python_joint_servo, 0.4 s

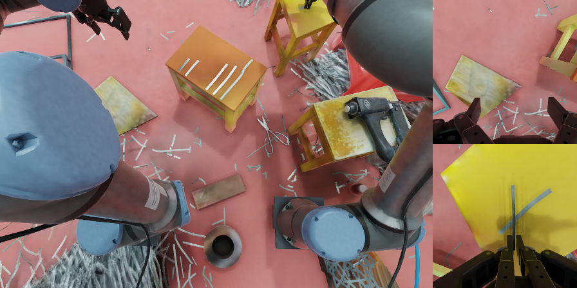R joints -83 -128 -70 -72 90 16, 743 -310 306, 0 0 -100, -16 -99 0, 7. L joints -70 -100 -100 -69 90 29, 556 325 370, 0 0 -100, -19 -98 0, 87. Camera 80 -9 940, 23 2 -97, 2 -100 -2
right.servo_j([-1.443, -2.232, -1.230, -1.249, 1.578, 0.275])
right.gripper.move(0.007)
left.servo_j([-1.230, -1.752, -1.748, -1.208, 1.574, 0.511])
left.gripper.move(0.087)

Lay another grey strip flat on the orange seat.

right.servo_j([-1.235, -2.137, -1.379, -1.196, 1.573, 0.617])
left.gripper.move(0.088)
